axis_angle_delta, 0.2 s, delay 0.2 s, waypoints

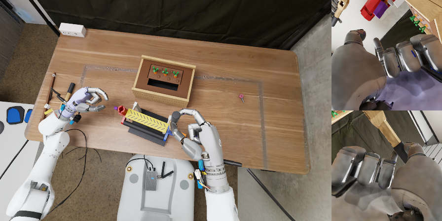R 445 -65 404, 46 85 -27, -88 47 -2, 19, tips -61 -146 229, -58 -175 230, -30 -142 132, -10 -145 128, 10 -152 121. L 527 214 232, -25 -97 -1, 97 -25 3, 21, tips -54 157 214, -53 187 215, -24 158 120, -4 160 116, 15 166 107. Camera 337 -46 882, 26 2 -96, 8 -100 0

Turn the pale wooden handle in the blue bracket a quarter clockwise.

right position: -0.6 1.0 -0.1; rotation: 0.10 0.06 -0.99 10.1; gripper: 0.0; ring: 0.0 0.0 0.0; little: 0.0 0.0 0.0
left position: 0.0 -0.1 -0.1; rotation: -0.04 0.88 -0.48 0.2; gripper: 2.2; thumb: 0.0 0.0 0.0; index: 0.0 -0.1 0.0; ring: 0.0 0.0 0.0
